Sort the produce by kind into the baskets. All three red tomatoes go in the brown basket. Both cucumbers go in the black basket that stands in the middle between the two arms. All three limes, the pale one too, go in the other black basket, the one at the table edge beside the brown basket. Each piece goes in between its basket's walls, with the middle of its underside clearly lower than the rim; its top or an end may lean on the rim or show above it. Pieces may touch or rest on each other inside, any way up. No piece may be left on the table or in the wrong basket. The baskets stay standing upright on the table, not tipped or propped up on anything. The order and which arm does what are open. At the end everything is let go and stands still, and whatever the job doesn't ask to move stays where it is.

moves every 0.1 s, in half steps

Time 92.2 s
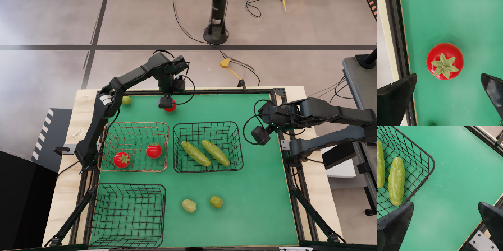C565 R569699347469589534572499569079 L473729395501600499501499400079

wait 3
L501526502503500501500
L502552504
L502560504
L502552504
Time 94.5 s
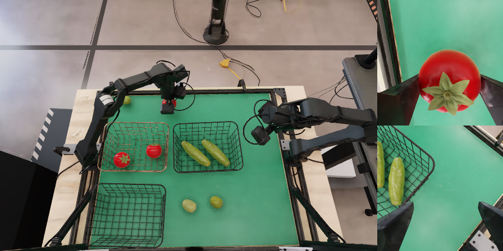C565 R569699347469589534572499569079 L473742395501600501502501400064

L490424482502496499490
L483428468504490498490
L476436458506486498490
L483466470502490499490
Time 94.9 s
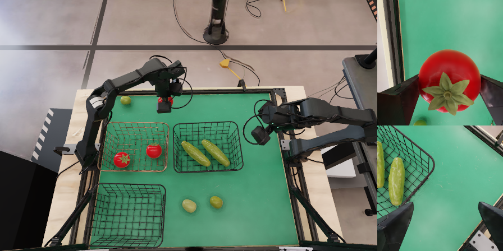C565 R569699347469589534572499569079 L470728389502600504509503400064

L495488489
L498500501
hold
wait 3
L488486481504494498490
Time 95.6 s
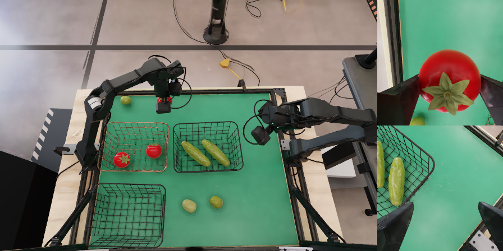C565 R569699347469589534572499569079 L469727388501600504510503401064

L475470461506488498490
L470462448506484498490
L470462448506484498490
L470466448505484496490
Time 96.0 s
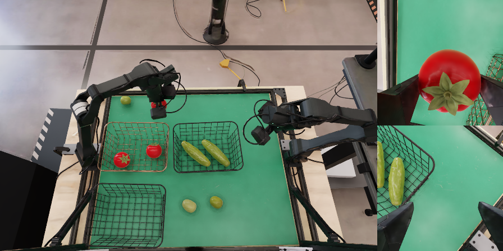C565 R569699347469589534572499569079 L463719379502600508520508402064

L470468448505484496490
L469468446506482498490
L469472446507482497490
L468478444507482497490
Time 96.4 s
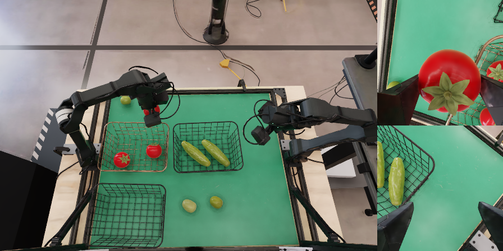C565 R569699347469589534572499569079 L457713368503599513531512406064

L469484441507482497490
L468496439506482498490
L468506438506480498490
L469518441508480499490
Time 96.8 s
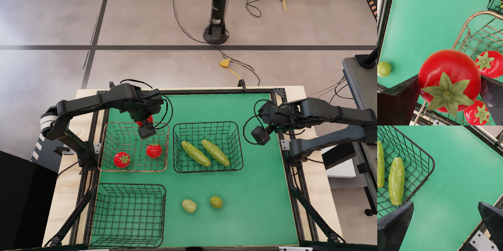C565 R569699347469589534572499569079 L451712356502598519543516411064

L471526445508482499490
L471536451508482499490
L473542455507482497490
L473550461506484500490
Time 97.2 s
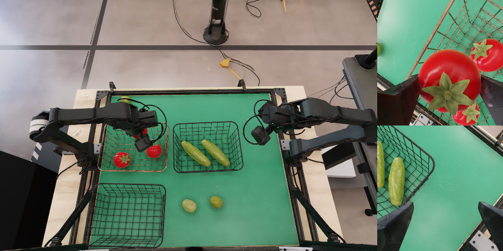C565 R569699347469589534572499569079 L445720346500597526553522418064

L475554465506484500490
L474558469506486498490
L477560475506486498490
L480558484504490498490
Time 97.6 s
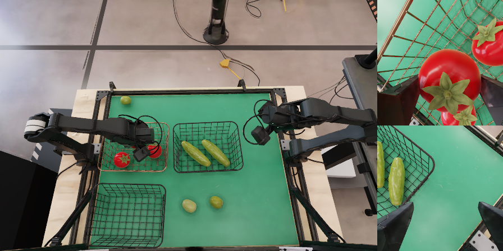C565 R569699347469589534572499569079 L439731340498595530561525425064

L484552494504494498490
L488540496
L492532501500498500490
L495528504
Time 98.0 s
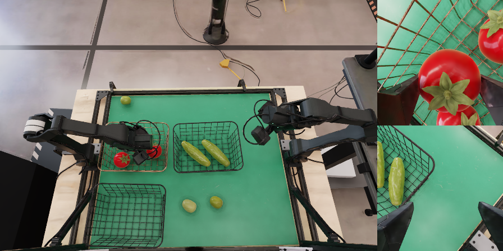C565 R569699347469589534572499569079 L437738340498595531562526426064

L495524504
L496520502
L497514503
L499512503
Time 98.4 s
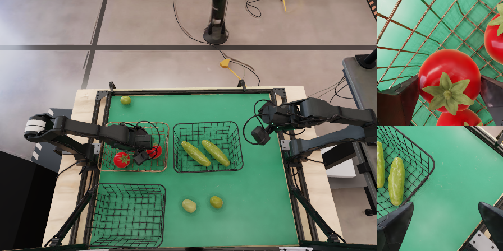C565 R569699347469589534572499569079 L436742341498595531563525427064

L498512501
L496512502
L496512502
L501506502
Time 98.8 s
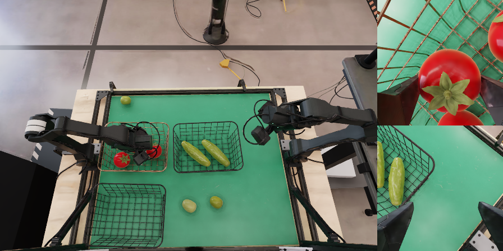C565 R569699347469589534572499569079 L436744341498595531563525426064

L500504500500500500517
L498506501500500500517
L498504501500500500514
hold
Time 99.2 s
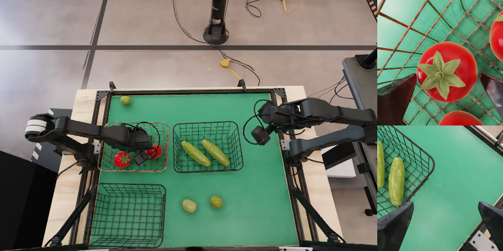C565 R569699347469589534572499569079 L436745341498595531563525426079

hold
hold
hold
L504474494
L508446488
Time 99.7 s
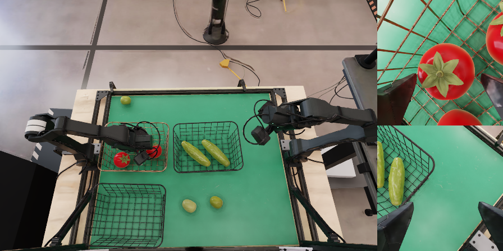C565 R569699347469589534572499569079 L437742341498595531563525426079

L507418495499494498500
L502404506498488496500
L491408532498480494500
L480420551497474493500
